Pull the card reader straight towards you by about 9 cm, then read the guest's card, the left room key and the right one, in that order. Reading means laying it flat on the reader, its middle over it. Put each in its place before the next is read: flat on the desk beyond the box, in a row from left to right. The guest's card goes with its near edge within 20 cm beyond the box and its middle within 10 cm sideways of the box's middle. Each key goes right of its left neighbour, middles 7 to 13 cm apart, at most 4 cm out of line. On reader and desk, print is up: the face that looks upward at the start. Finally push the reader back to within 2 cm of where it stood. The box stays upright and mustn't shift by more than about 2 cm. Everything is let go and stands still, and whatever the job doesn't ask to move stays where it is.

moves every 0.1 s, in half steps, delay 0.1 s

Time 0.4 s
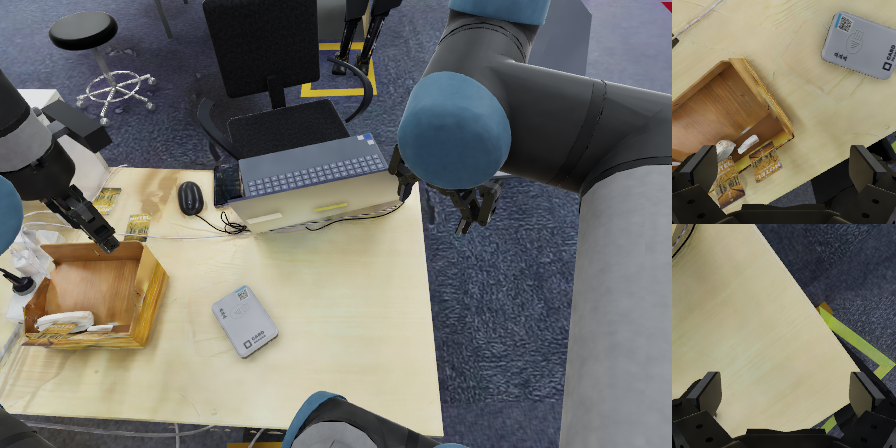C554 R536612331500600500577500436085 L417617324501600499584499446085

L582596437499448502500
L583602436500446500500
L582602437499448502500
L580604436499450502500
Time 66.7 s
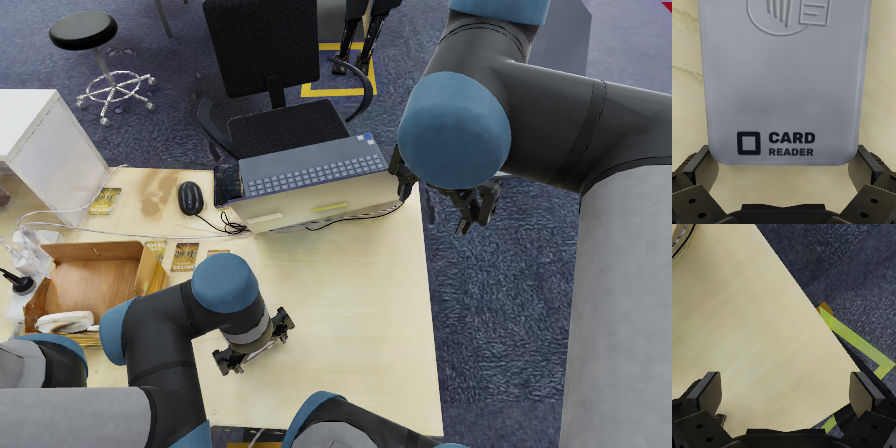C554 R536612331500600500577500436085 L466685305500600500580500561083

L500504510
hold
hold
hold
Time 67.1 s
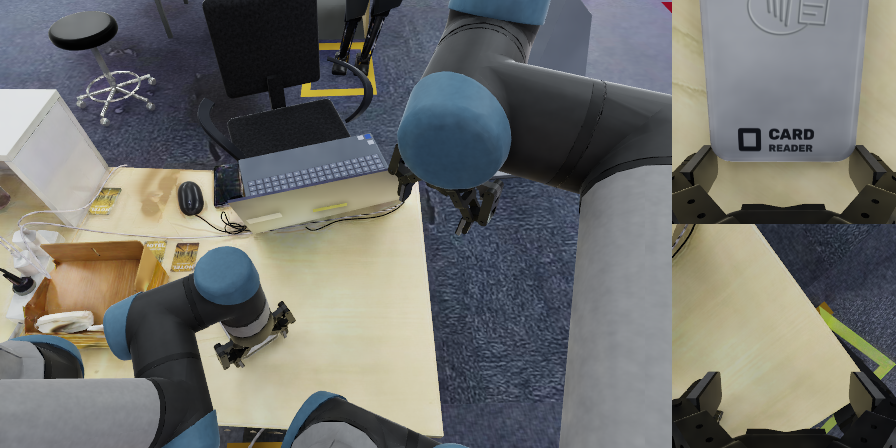C554 R536612331500600500577500436085 L466685307500600500580500561085

hold
L502484489
L506468480
L493428471
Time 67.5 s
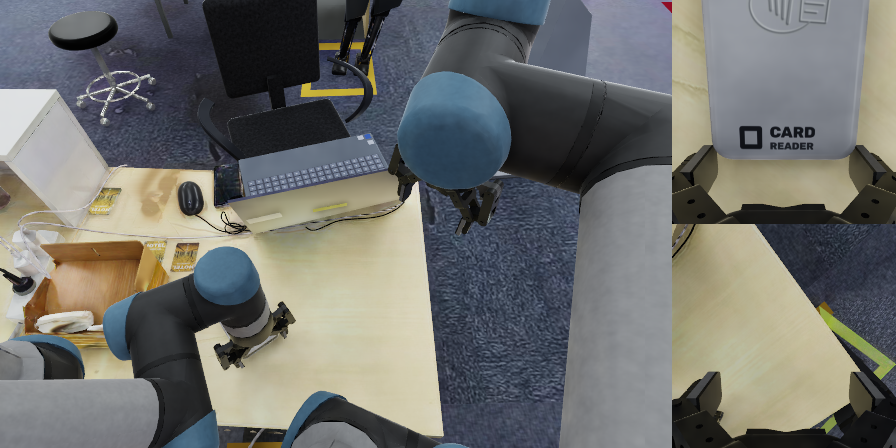C554 R536612331500600500577500436085 L466685307500600500579500561085

L477402470
L454384471
L443388473
L448414481
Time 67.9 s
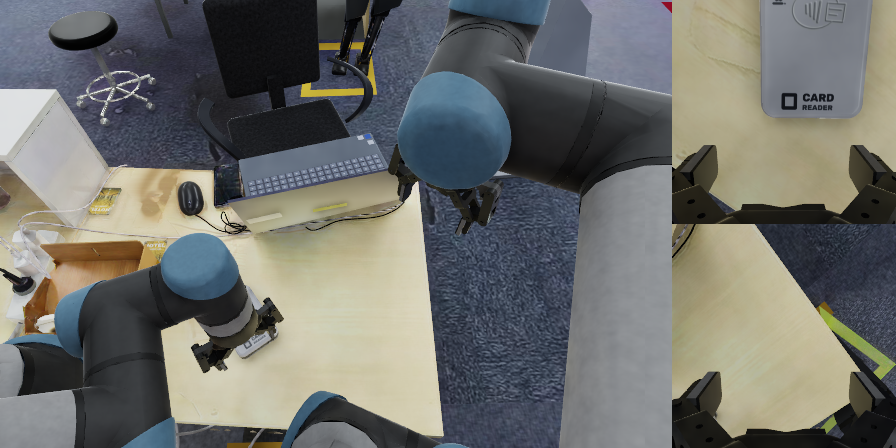C554 R536612331500600500577500436085 L462667301500600499579500561085

L463438487
L483472493
L494488498
hold
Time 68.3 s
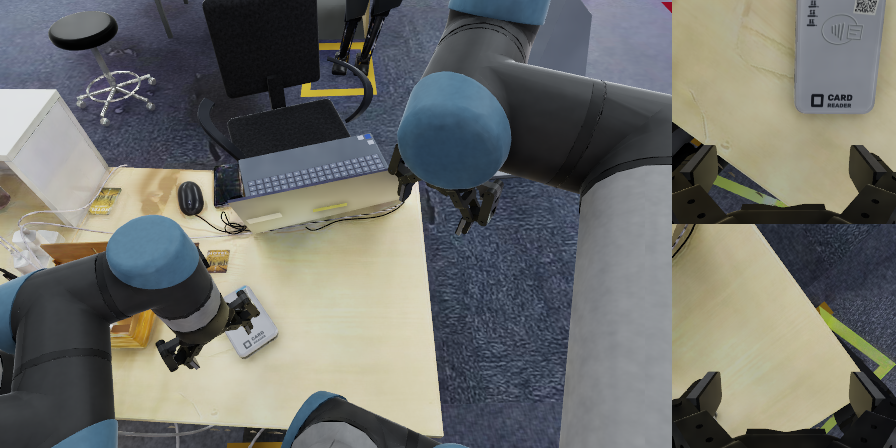C554 R536612331500600500577500436085 L455657299500600500580500561085

hold
hold
hold
hold
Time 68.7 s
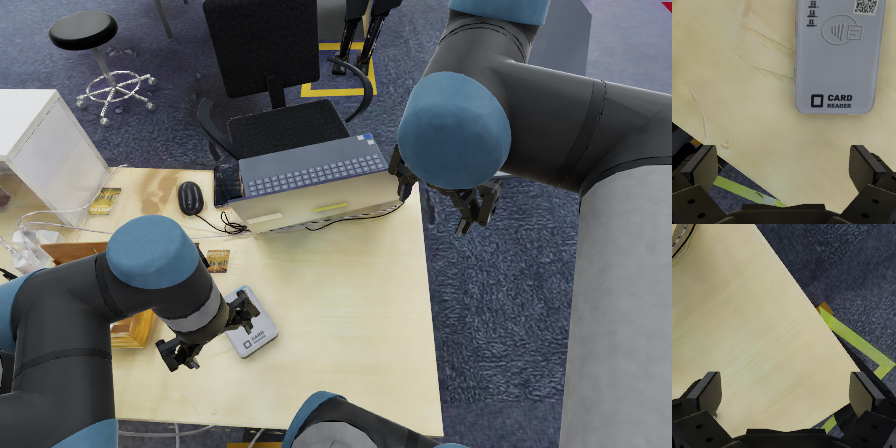C554 R536612331500600500577500436085 L455657299500600500580500561085

hold
hold
hold
hold
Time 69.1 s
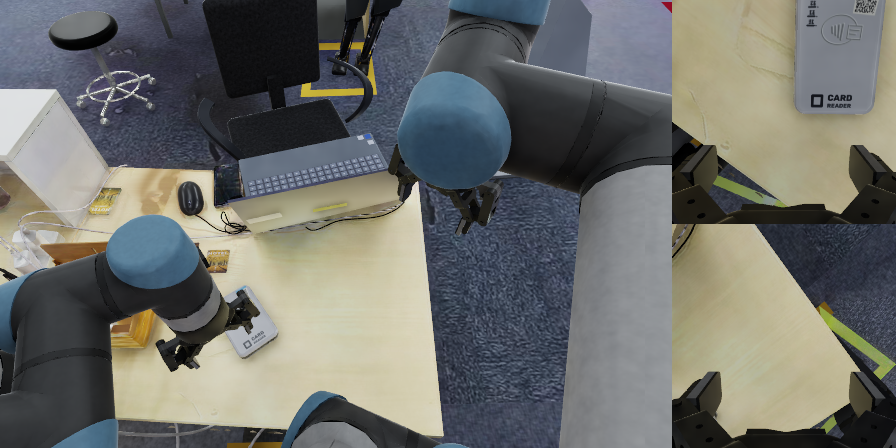C554 R536612331500600500577500436085 L455657299500600500580500561085

hold
hold
hold
hold
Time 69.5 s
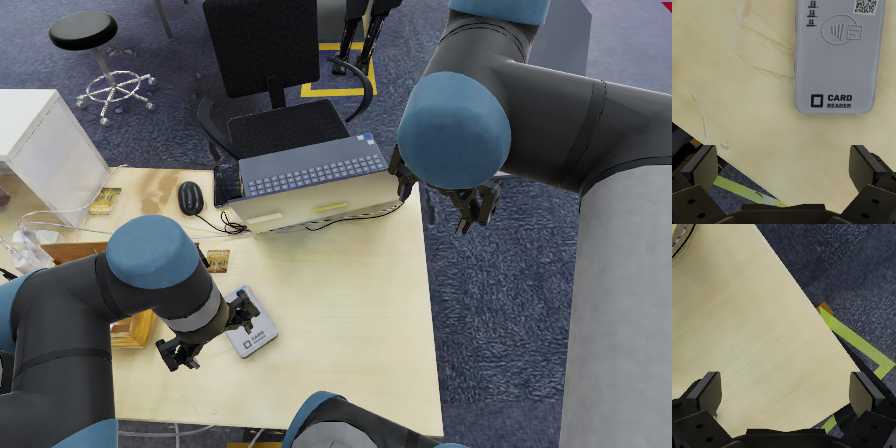C554 R536612331500600500577500436085 L455657299500600500580500561085

hold
hold
hold
hold
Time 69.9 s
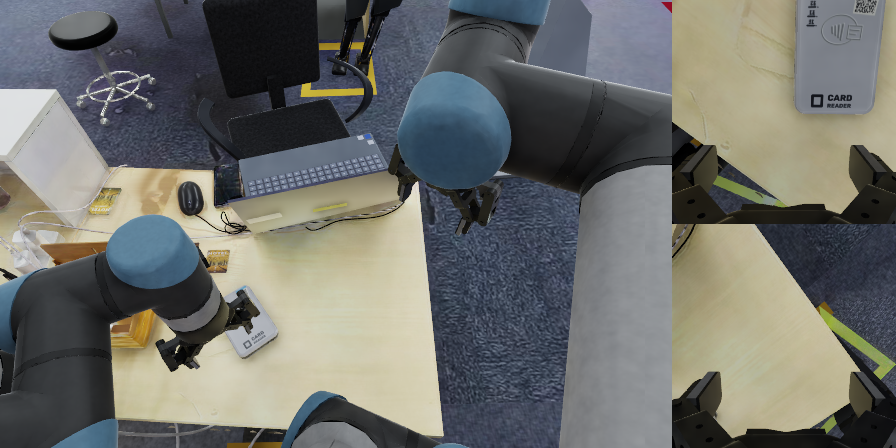C554 R536612331500600500577500436085 L455657299500600500580500561085

done
